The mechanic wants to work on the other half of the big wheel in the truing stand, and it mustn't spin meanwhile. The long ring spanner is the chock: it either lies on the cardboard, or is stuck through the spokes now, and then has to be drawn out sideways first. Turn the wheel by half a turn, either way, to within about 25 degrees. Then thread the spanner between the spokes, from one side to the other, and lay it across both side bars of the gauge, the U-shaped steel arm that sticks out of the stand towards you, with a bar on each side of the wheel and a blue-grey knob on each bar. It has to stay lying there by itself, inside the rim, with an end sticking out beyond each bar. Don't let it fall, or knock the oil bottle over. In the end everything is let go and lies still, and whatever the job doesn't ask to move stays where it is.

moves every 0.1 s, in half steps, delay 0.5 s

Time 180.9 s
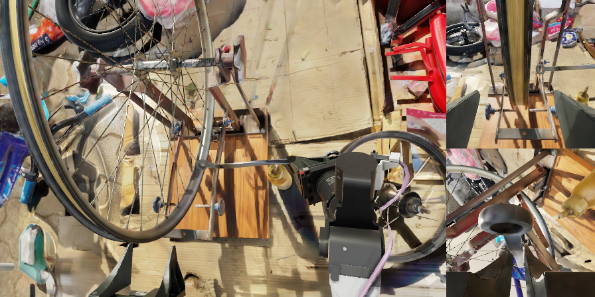C570 R485681282464565567502573431012 L421655241505486599600502496084

R496526496496502496490 L514564539496506504500
R498524498496502498490 L510558554498506502500
R498524498496502498490 L508552544496504502500
R498524498494502498490 L513544521494508504460
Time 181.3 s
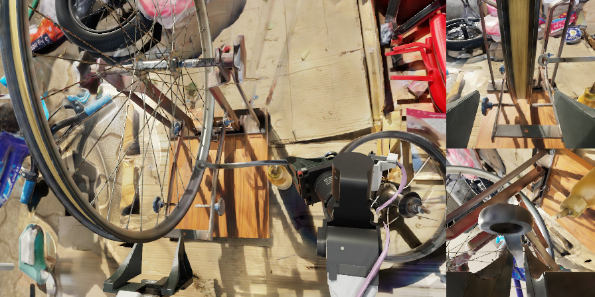C570 R484682282464565567501572431012 L420665245503486599600502497084

R498526496494502498490 L510524506498508502460
R498524496494502498490 L502514502500504500460
R498524496494502498490 L498516502498502502479
R498526496494502496490 L496518502496500502487
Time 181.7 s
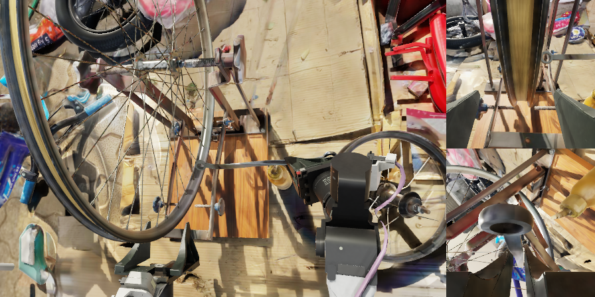C570 R484682282465565567502572431012 L420673252503486599600502498084

R498526496494502496490 L502516502
R498524496494502496490 L502516502
R498526496494502498490 L502516502
R498524496494502498490 L504488492498502502506
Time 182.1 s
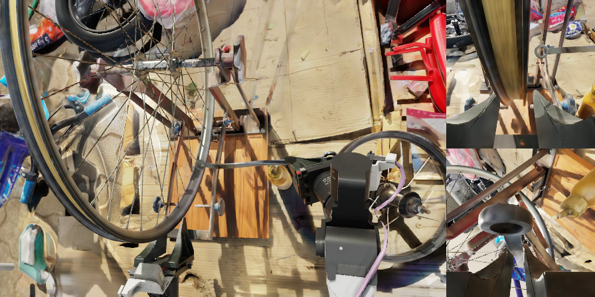C570 R484682282465565567501572431012 L422676254505486599600503495033

R498524496494502498490 L503460484
R498524496494502498490 L501452484
R498526496494502498490 L499430478
R498524496494502496490 L499412474
R498524496494502496490 L499394470
R498524496494502496490 L499410476508500498500
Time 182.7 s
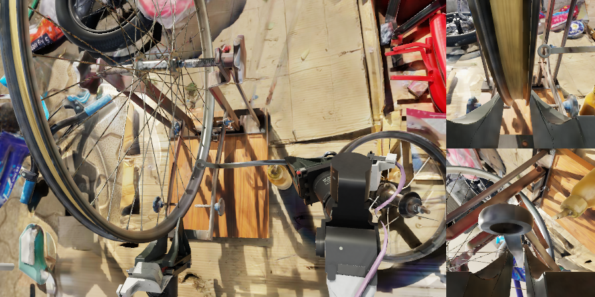C570 R484682282465565567501572431012 L421676254505487599600502496028

R498524496 L499408482508502498500
R498524496 L499410484
R498524496 L497400484
R500518498 L497422488
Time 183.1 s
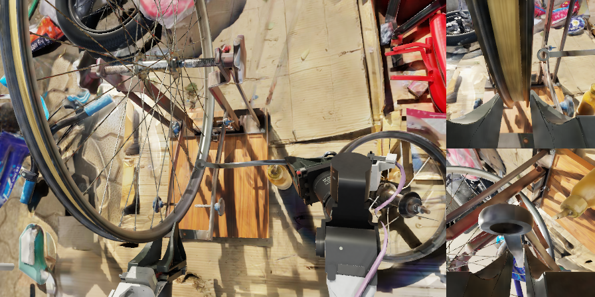C570 R484682282465565567501572431012 L421668251505491599600505496029

R500510498 L498422492
R500506500 L498424496
R500506500 L498408496
R498504500 L498426498
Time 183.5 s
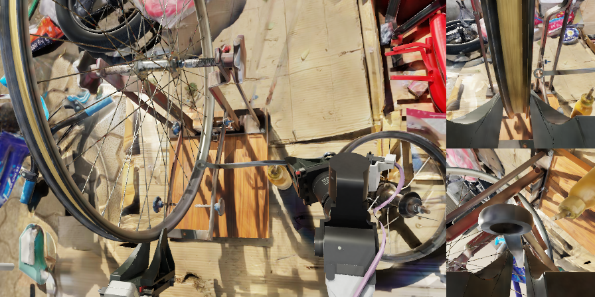C570 R484684282466566567502571430012 L421655248506489599600503494028

R498504498 L498428502
R498506498 L498426504
R500504500 L498408506504500500500
R500504500 L502426504506502500500
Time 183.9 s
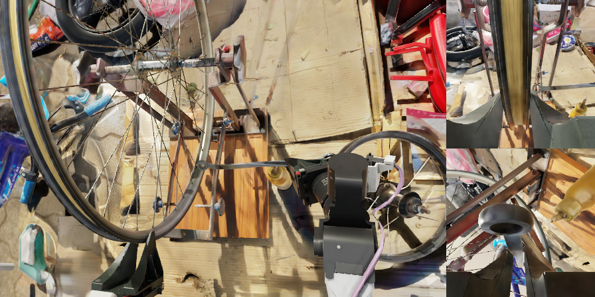C570 R484685282466567566502571429012 L422643247506488599600503494028

R500504500 L502426508510502500500
R500504500 L509428516508504504500
R500504500 L505408520510504502500
R500504500 L505428512510506500500
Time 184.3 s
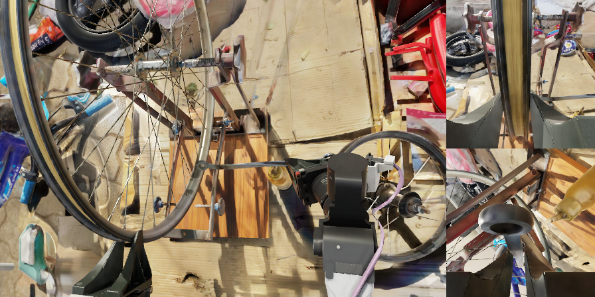C570 R484685282466567566502571429012 L422632248505488599600503496028

R500504500 L507432518510506502500
R500504500 L509434522508506502500
R500504500 L509426524510506502500
R500504500 L509436522510506502500
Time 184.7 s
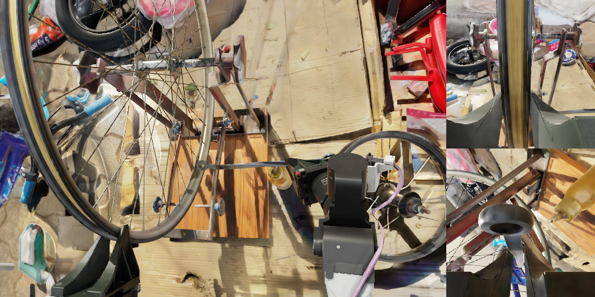C570 R484685282466567566502571429012 L422622249503486599600503497028

L509458512506506502500
L509464512506506502500
L509468512506506502500
L509466512506506502500
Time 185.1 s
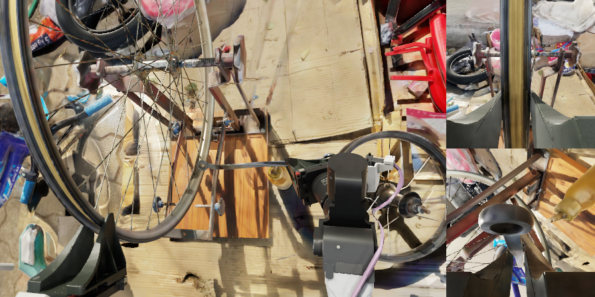C570 R484685282466567566502571429012 L422610254503482598600502497028

L508470510504506502500
L508472508504506502500
L508474508506506502500
L508474508506506502500
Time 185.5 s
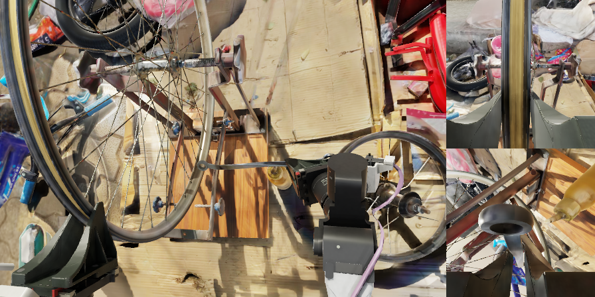C570 R484685282466567566502570429012 L423604257503480598600503497028

L508474508504506502500
L508478506504506502500
L508484502504506500500
L508488500504506500500
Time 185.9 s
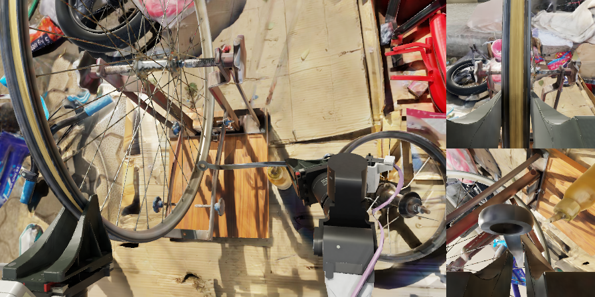C570 R484685282466567566502570429012 L423600259503479598600503497028

L508490500504506500500
L508490500504506502500
L508490500504506502500
L508490500504506500500
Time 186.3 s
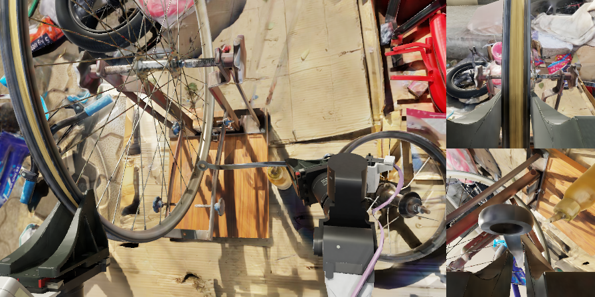C570 R484685282466567566502570429012 L423598260503478598600503497028

L508490500504506500500
L508490500504506500500
L508490498504506502500
L508490498504506502500
L508490498502506500500
L508490498502506500500
L508490498502506500500
L508492498504506500500
L508492498504506500500
L508492498
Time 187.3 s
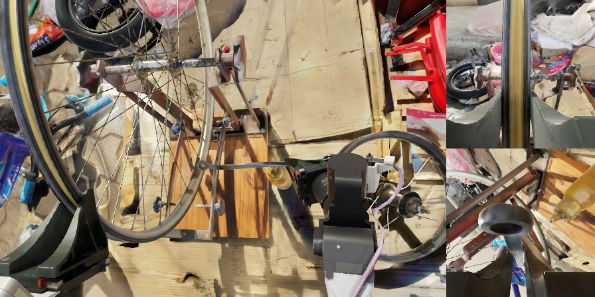C570 R484685282466567566502570429012 L423598260504478597600503497028

L508494498
L508492498
L508494498
L508494498
L508494498
L508494498
L508494498
L508494498
L506496496
L506496496
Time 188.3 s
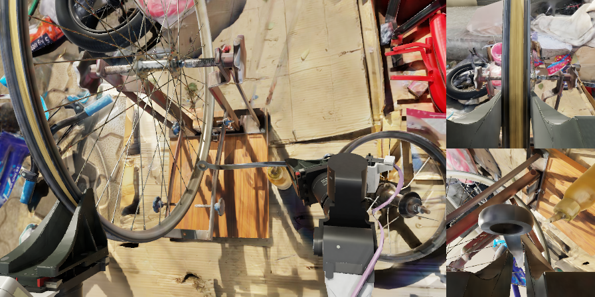C570 R484685282466567566502570429012 L423598261504478597600503497028

L504498496
R490508494 L502498498
R479514489496502500490 L502498498
R471514485 L504498496
R469502487498504498490 L504498496
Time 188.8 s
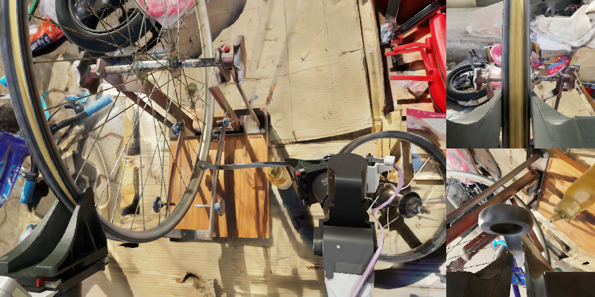C570 R484685282466567566502570429012 L423597261504477597600503496028

R468492491 L504498496
R464486494504504498490 L502498496
R462486496506504500490 L502498496
R462486500506504500490 L502498498
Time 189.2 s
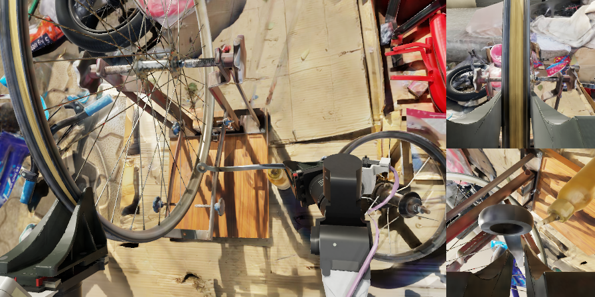C570 R481689281466570563502568427012 L423597261504477597600503496028

R462486500504504500490 L502498498
R460484502504506500490 L504498496
R456486502494506500490 L504498496
R454486504486506501490 L502498496
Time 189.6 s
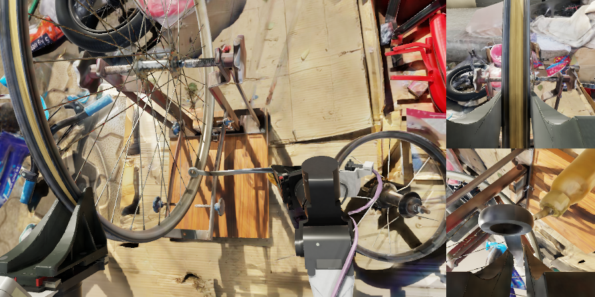C570 R474692280467572561503566425012 L423597261504477597600503496028

R450482510480506501490 L502498496
R449482516480506501490 L502498496
R444486512482506501490 L502498496
R442490507482502499490 L502498496
